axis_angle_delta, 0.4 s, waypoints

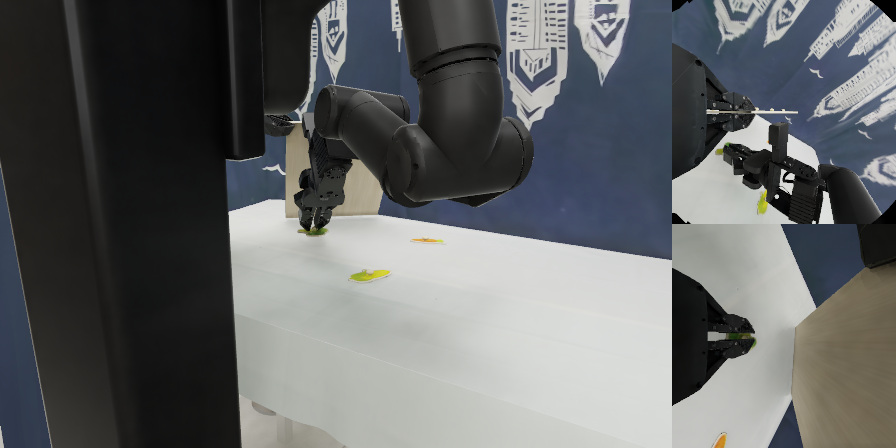R 285 96 44, 50 52 -70, 72 -69 0, 12. L 253 139 236, 79 -52 -33, -60 -53 -60, 6. Camera -516 -463 321, 81 52 -28, 54 -84 1

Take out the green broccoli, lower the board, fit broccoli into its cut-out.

right position: -9.9 -11.6 0.5; rotation: 0.01 0.02 1.00 16.1; gripper: 0.0
left position: -6.2 -5.3 -8.9; rotation: 0.67 -0.74 -0.03 22.9; gripper: 0.0
